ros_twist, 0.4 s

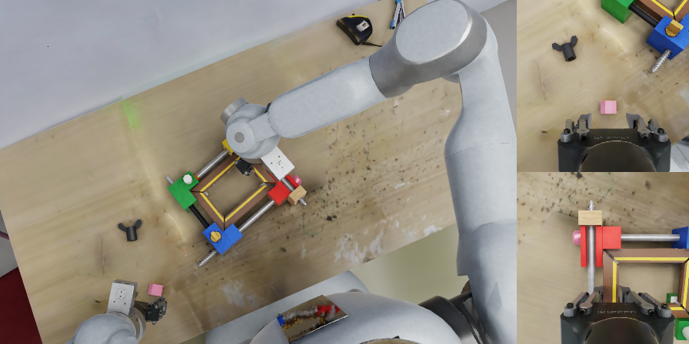R 395 -66 72, 0 0 -100, -29 96 0, 24. L 228 265 71, 21 -14 -97, -56 -83 0, 56. Camera 145 41 1239, 20 -9 -98, -42 -91 0

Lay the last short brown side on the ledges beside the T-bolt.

right_twist: {linear: {x: -0.001, y: 0.000, z: -0.025}, angular: {x: 0.00, y: 0.00, z: 0.00}}
right_gripper: {position: 0.000}
left_twist: {linear: {x: 0.000, y: 0.000, z: 0.000}, angular: {x: 0.00, y: 0.00, z: 0.00}}
left_gripper: {position: 0.056}
